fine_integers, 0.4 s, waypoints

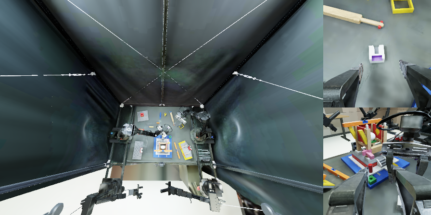R 96 -169 154, -78 62 2, 62 78 2, 33. L 76 -63 52, 45 -67 -59, -82 -57 1, 57. Camera -180 15 1234, 43 -1 -90, 1 -100 1
9572,-16946,15383,-5023,-14976,-5423,3261,7552,-6323,5158,21888,-11407,11059,5733

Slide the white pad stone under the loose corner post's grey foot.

9567,-16947,15405,-5016,-14978,-5426,3366,8852,-7438,3403,22095,-11361,11057,5828
